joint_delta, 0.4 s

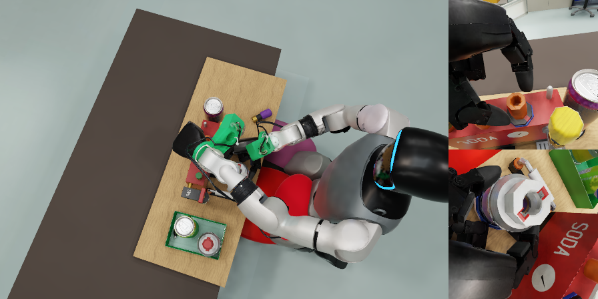R joints -23 -17 47 13 19 22 -17, 297 43 74, -10 86 -49, 99 12 1, 63, tips -1 48 136, -4 122 128, -42 41 60. L joints -63 11 -32 49 33 10 -28, 410 -2 169, -14 -22 -97, -84 55 -1, 37, tips 3 -62 131, -1 -107 126, -42 -41 59. Camera 259 236 1110, 9 -24 -97, -93 -36 0

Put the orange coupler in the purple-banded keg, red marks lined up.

R500500500500500500500456t500500500m500500500 L511497497504502496509506t500499500
